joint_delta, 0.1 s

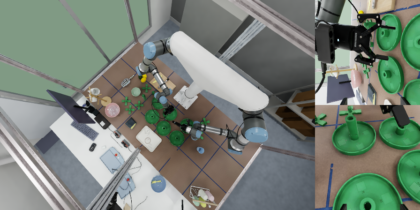R joints 24 -62 104 -57 110 0, 339 -20 144, 4 51 -86, 99 -13 -3, 88. L joints -32 -110 -95 -177 -104 74, 417 81 245, 25 -88 -40, -9 39 -92, 88. Camera 554 -51 1503, -13 -12 -98, -67 74 0

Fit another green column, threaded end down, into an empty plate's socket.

R569418629355549474499 L439319683362396214500
